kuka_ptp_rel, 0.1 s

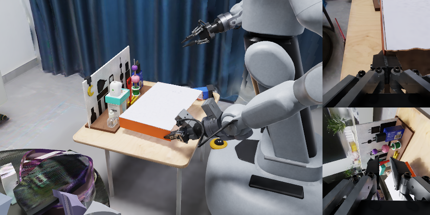R joints -93 28 15 92 136 -18 -21, 387 -310 210, 75 53 -40, -41 -10 -91, 18. L joints 96 -66 -5 -88 -17 -16 -16, 290 188 46, 85 -12 -51, -11 -99 5, 2. Camera -54 1102 756, 32 -80 -51, -93 -36 -1

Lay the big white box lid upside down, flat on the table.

R: GRIP(19.9)
L: PTP_REL {A1 -0.30, A2 -0.28, A3 0.19, A4 0.68, A5 0.86, A6 -0.14, A7 -0.53}
L: GRIP(0.0)
